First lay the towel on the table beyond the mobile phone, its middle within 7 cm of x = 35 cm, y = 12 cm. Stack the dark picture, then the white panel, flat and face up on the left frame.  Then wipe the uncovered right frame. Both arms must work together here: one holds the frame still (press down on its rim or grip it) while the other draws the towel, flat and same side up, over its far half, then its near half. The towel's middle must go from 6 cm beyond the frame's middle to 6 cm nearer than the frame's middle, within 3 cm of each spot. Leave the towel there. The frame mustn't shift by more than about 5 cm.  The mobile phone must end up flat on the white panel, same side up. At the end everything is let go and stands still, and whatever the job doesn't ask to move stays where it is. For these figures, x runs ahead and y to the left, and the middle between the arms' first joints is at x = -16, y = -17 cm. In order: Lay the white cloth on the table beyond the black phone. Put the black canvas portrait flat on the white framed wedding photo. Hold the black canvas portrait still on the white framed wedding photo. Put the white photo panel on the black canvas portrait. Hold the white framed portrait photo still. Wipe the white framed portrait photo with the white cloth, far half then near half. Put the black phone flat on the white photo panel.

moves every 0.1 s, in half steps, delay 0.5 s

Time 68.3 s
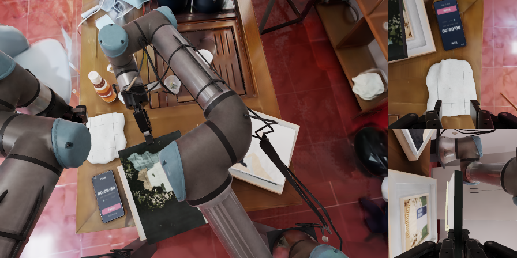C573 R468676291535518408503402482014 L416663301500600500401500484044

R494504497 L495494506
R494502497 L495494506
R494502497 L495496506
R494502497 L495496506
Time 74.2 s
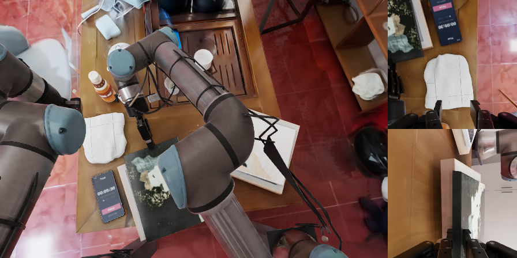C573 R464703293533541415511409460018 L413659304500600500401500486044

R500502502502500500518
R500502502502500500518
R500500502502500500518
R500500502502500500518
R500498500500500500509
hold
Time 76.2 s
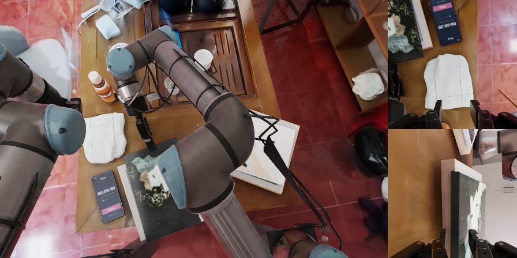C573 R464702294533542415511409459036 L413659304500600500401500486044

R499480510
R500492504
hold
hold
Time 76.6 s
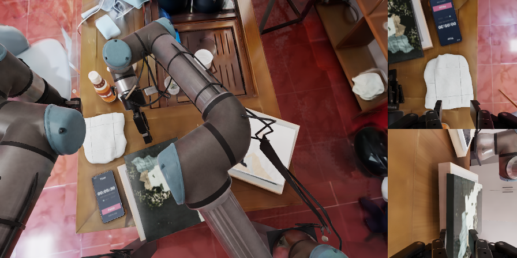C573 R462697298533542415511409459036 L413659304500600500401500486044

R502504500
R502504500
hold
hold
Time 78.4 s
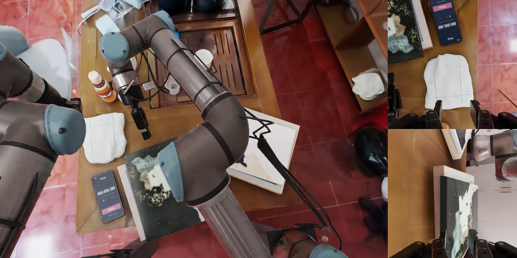C573 R462694300533542415511409459036 L413659304500600500401500486044

R565502546548536463500
R575502545553540460500
R584502544557546456500
R592502543561552455500
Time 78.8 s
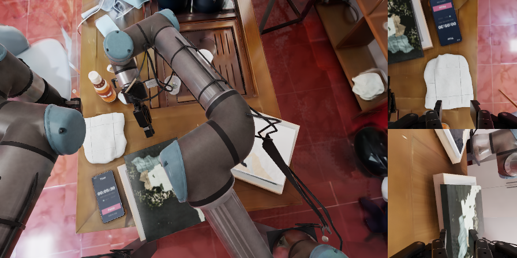C573 R465695303532547418502413451036 L413659304500600500401500486044

R598502539564558453500
R605502534566564453500
R612502527568570453500
R617502519568576453500
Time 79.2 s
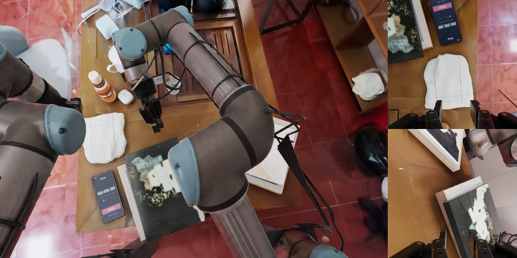C573 R472695308529558424482425436036 L413659304500600500401500486044

R619502511569580456500
R622504504567584457500
R623504496567586461500
R622504490566588465500
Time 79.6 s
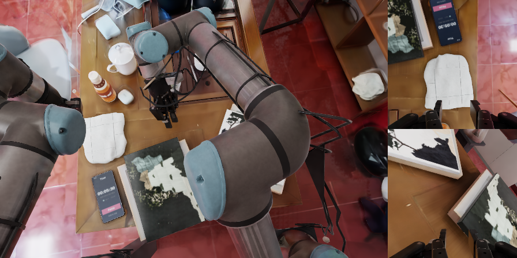C573 R484696313525571435453450427036 L413659304500600500401500486044

R619504481564588467500
R616506475562586471500
R612506470559584474500
R607506466555582478500
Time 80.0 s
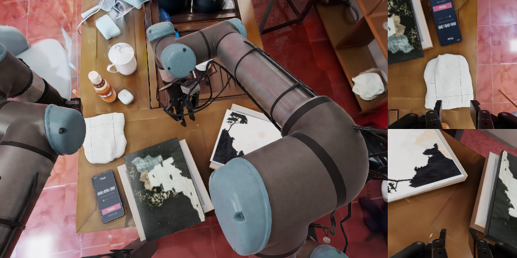C573 R498696315521584449424482438036 L413659304500600500401500486044

R599506463552578482500
R591506462548572485500
R581506461542566489500
R571504464537558492500
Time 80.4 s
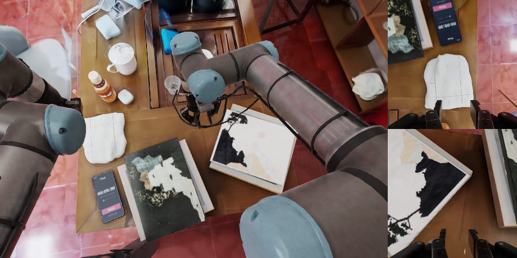C573 R512697313519592466406507468036 L413659304500600500401500486044

R558504468531550493500
R545502473525540495500
R532502482519528496500
R521500488512518497500
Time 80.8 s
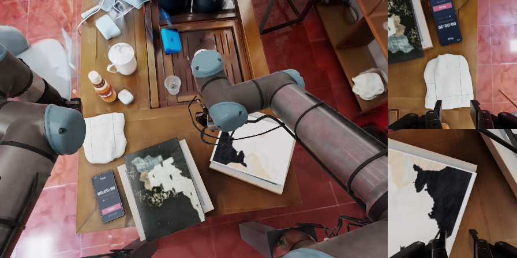C573 R524698309518597481402519503036 L413659304500600500401500486044

R513500493506510499500
R506500497504506500500
hold
hold
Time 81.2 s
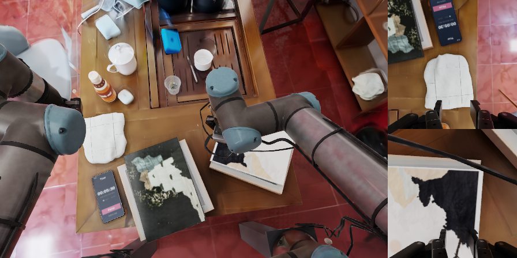C573 R532698305518598491406520526036 L413659304500600500401500486044

hold
hold
hold
hold
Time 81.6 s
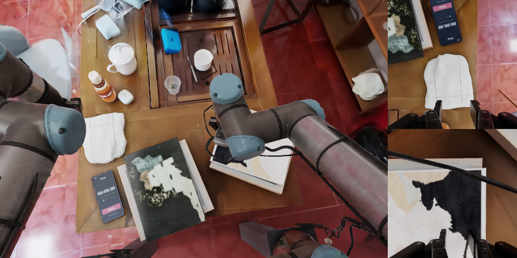C573 R534699304518598493407519532036 L413659304500600500401500486044

hold
R500500500500498500540
R500500500500498500540
R500500500500498500540
R500500500500500500540
R500500500500500500536
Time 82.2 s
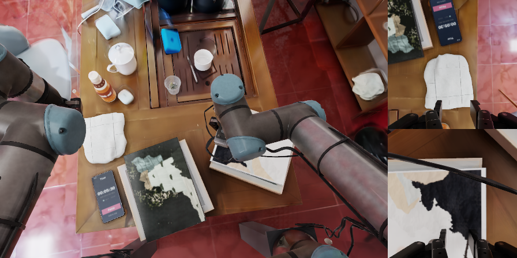C573 R534698304518598494408519533036 L413659304500600500401500486044

R500500500500500500519
R500500500500500500512
R500500500500500500511
hold
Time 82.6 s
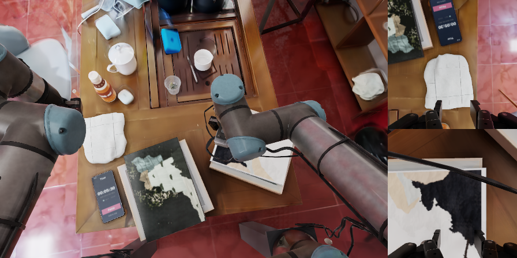C573 R534698304518598494407519533060 L413659304500600500401500486044

hold
hold
hold
hold
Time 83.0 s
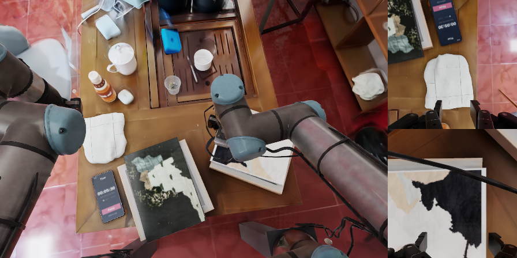C573 R534698304518598494407519533087 L413659304500600500401500486044

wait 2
R498508500
R494518499
R492528499
R490534499
R492536499
R494534497
R507526495
R517518492
R525512489
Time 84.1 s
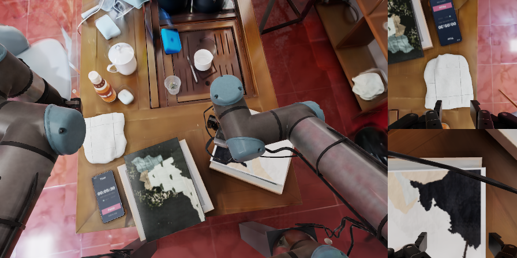C573 R534700304518598494407519533087 L413659304500600500401500486044

R532506487
R534502488
R538500488
R538500488
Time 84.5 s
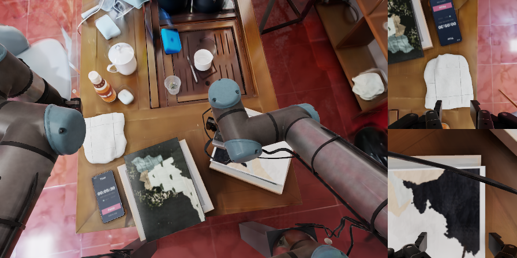C573 R533703304518598494407519533087 L413659304500600500401500486044

R538500488
R527478491
R517454496
R527438491505498513500
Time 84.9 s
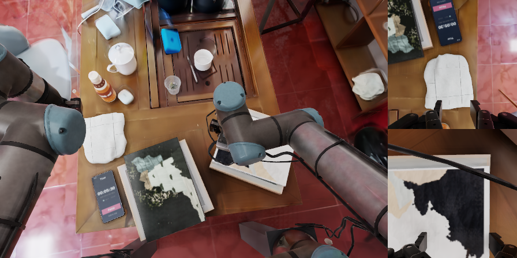C573 R536705303518598494407519533087 L413659304500600500401500486044

R540428486509498525500
R557426480514500540500
R571428474516500550500
R582428471518500554500
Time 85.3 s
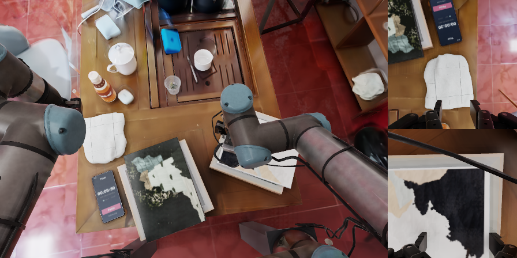C573 R540704301518598494407519533087 L413659304500600500401500486044

R586428469522500559500
R588428470522500559500
R588428468524500559500
R588428470523500561500
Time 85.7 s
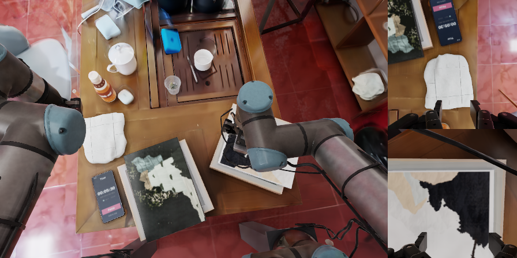C573 R544697300511599496406512533087 L413659304500600500401500486044

R590428470523500561500
R590426470523500561500
R590426470523502561500
R567442477519502546500
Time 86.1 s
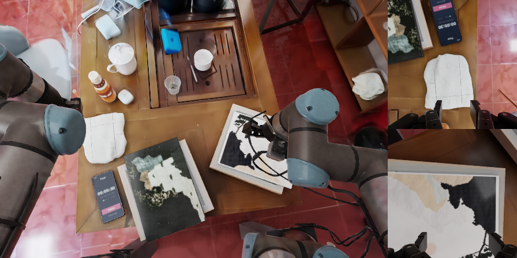C573 R555687296485599504407484533087 L413659304500600500401500486044

R546456487515502532500
R527474495510502517500
R512486497505502509500
R506492501
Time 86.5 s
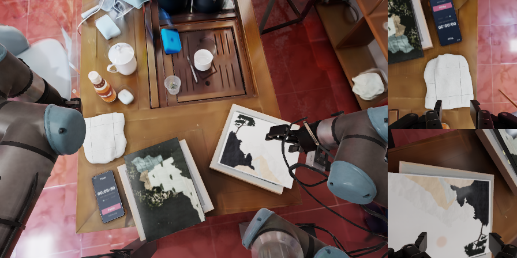C573 R566679292460591512414459530087 L413659304500600500401500486044

R504496500
hold
hold
hold
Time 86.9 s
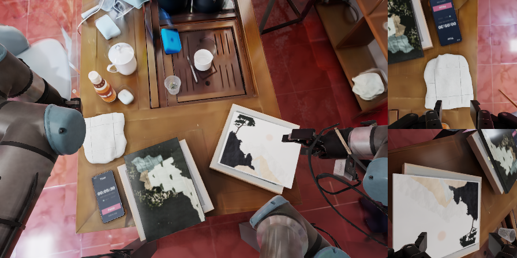C573 R573673290447583518422444527087 L413659304500600500401500486044

hold
hold
R502504500500498502500
R510514499497496508500
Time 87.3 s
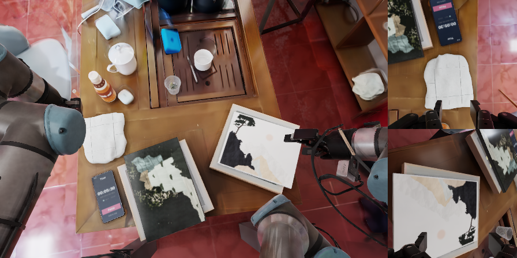C573 R574672290446582519423442527087 L413659304500600500401500486044

R522530498496494516500
R538548498495492528500
R551564496494490540500
R559578493496490550500
R566588487501490561500
R567592481508494569500
R565592475516498576500
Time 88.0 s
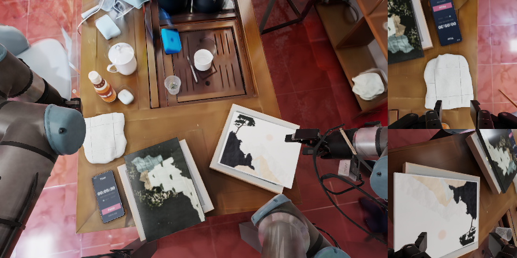C573 R574673290444581518423441527087 L413659304500600500401500486044

R559588472523504579500
R554582470531510580500
R546572471536516576500
R537562474538520571500
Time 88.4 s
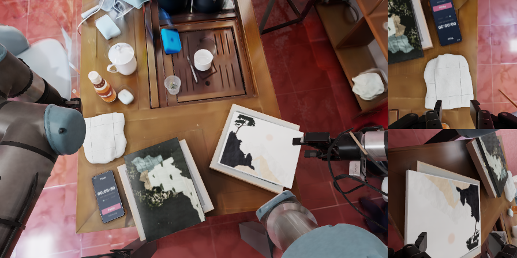C573 R581681289431571513433430525087 L413659304500600500401500486044

R531550477535522560500
R522538480533522550500
R516526486524518535500
R509516491515512524500
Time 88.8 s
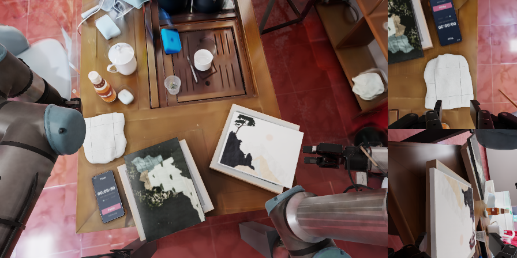C573 R589694286410541517462409519087 L413659304500600500401500486044

R505508494509508513500
R502504498505504507500
hold
hold
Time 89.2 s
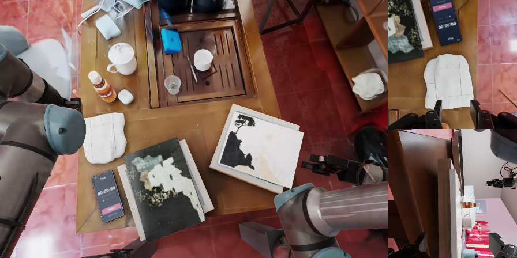C573 R593700283405513529488401507087 L413659304500600500401500486044

hold
hold
hold
hold
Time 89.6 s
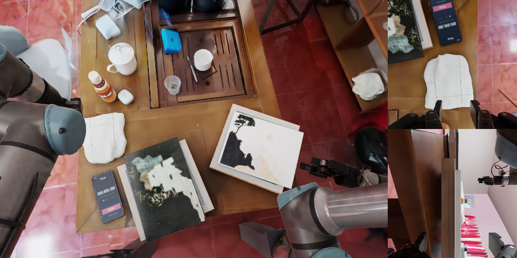C573 R594702282406505533496400502087 L413659304500600500401500486044

R498500500500500500460
R496500502500500500460
R492500503500500500460
R490500503
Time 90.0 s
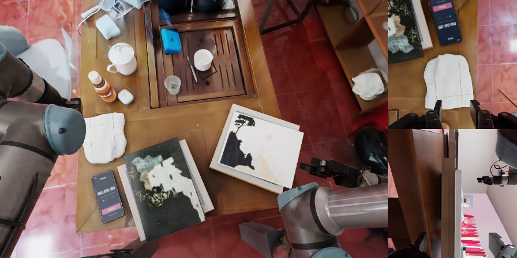C573 R594702282406504534497400501087 L413659304500600500401500486044

R487502505500500500460
R485502504500500500472
R485502504500500500479
R485500504500500500479
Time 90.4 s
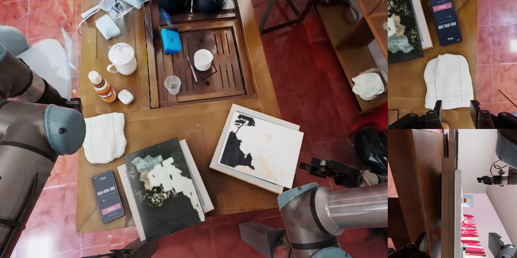C573 R594702282406504534497400501087 L413659304500600500401500486044

R485500504500500500495
R485500504
R487500505
R487500505
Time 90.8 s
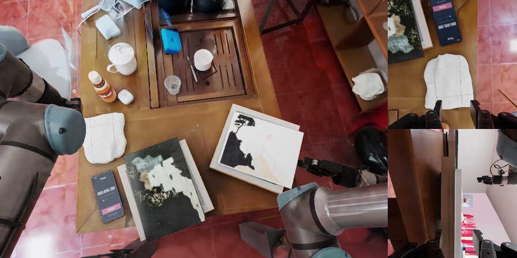C573 R593702283406503534497400501047 L413659304500600500401500486044

R490500503
R492500503
R492500503
R492500503
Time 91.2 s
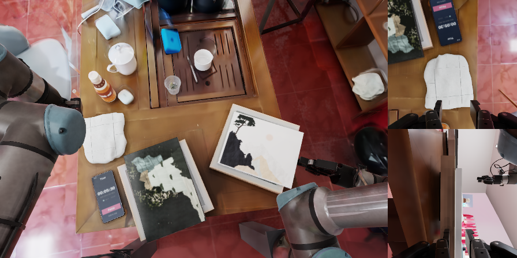C573 R591702283406503534497400501026 L413659304500600500401500486044

R492500503
R492500503
R492502503
R492502503
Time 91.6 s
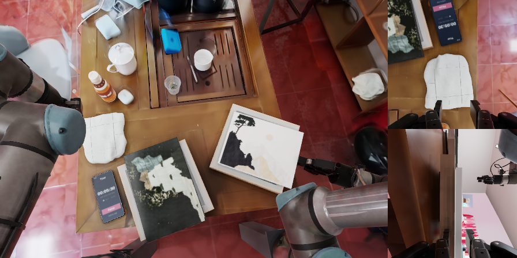C573 R590702284406503534497400501027 L413659304500600500401500486044

R492502503
R492500503
R492500503
R494500501
